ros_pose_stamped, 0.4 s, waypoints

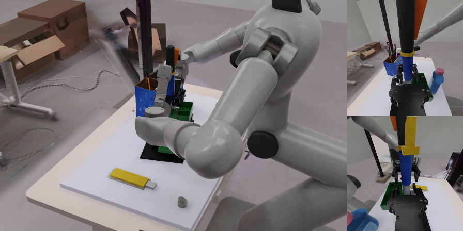R 353 35 222, -26 96 -9, 96 26 1, 45. L 349 52 255, 26 -95 -17, -96 -26 0, 55. Camera -165 1132 935, 35 -76 -54, -91 -42 0
right_pose: {position: {x: 0.3529, y: 0.0349, z: 0.2220}, orientation: {x: -0.445, y: -0.587, z: -0.413, w: 0.535}}
right_gripper: {position: 0.0453}
left_pose: {position: {x: 0.3494, y: 0.0516, z: 0.2550}, orientation: {x: 0.609, y: -0.465, z: 0.511, w: 0.391}}
left_gripper: {position: 0.0554}

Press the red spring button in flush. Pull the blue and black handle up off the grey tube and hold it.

right_pose: {position: {x: 0.3511, y: 0.0418, z: 0.2206}, orientation: {x: -0.447, y: -0.586, z: -0.411, w: 0.537}}
right_gripper: {position: 0.0000}
left_pose: {position: {x: 0.3511, y: 0.0434, z: 0.2554}, orientation: {x: 0.609, y: -0.464, z: 0.512, w: 0.390}}
left_gripper: {position: 0.0158}
